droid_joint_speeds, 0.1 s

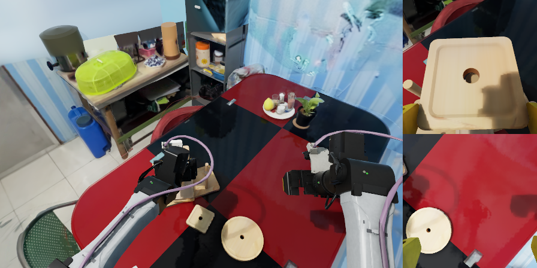R joints -13 77 97 -83 -7 -11, 273 -275 299, 46 2 -89, -1 -100 -2, 94. L joints -24 80 67 -26 -23 -18, 392 122 240, 81 6 -58, 7 -100 0, 85. Camera -49 4 852, 69 4 -72, 2 -100 -3

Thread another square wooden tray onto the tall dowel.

[0.00, 0.00, 0.00, 0.00, 0.00, 0.00, 0.00, -0.01, 0.02, -0.02, 0.05, -0.01, -0.01, 0.54]
